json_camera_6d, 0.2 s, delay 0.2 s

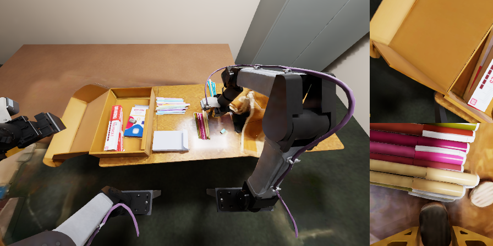R 147 -55 629, -31 47 83, -24 -88 41, 20. L -422 40 351, -25 12 96, 81 -52 28, 93. Camera 565, 1 -46 -89
{"right": {"position": [0.147, -0.055, 0.629], "rotation": [-0.920, 0.069, -0.386, -0.238, -0.881, 0.409], "gripper": 0.020}, "left": {"position": [-0.422, 0.040, 0.351], "rotation": [-0.538, -0.842, -0.030, 0.806, -0.524, 0.276], "gripper": 0.093}}

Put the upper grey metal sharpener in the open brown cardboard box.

{"right": {"position": [0.149, -0.063, 0.604], "rotation": [-0.920, 0.089, -0.381, -0.237, -0.902, 0.362], "gripper": 0.015}, "left": {"position": [-0.422, 0.040, 0.351], "rotation": [-0.539, -0.842, -0.029, 0.806, -0.525, 0.275], "gripper": 0.093}}
